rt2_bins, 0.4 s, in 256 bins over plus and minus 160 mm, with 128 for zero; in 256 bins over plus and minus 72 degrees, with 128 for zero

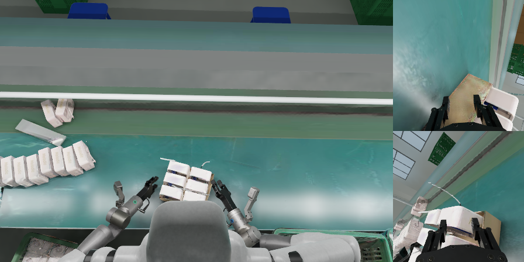R 317 -105 137, 88 45 -16, 17 -61 -77, 41. L 339 171 49, 71 -43 -56, 55 -15 82, 40. Camera 22 1 1258, 44 -1 -90, 1 -100 2

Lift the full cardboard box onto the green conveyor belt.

0 112 119 97 167 153 108 114 128 128 128 128 128 128 115
